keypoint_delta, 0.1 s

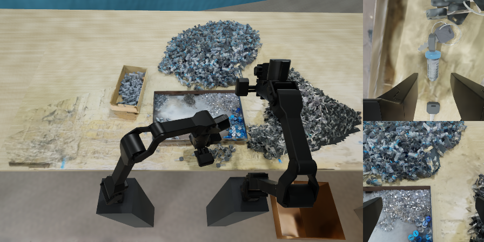R 294 622 528, 1 63 78, 100 -2 1, 86. L 82 855 348, -3 100 -1, 28 0 -96, 29. Camera 906, 1 87 50, 100 -2 0

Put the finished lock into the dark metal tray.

R500500500 L499516500502500496500500505
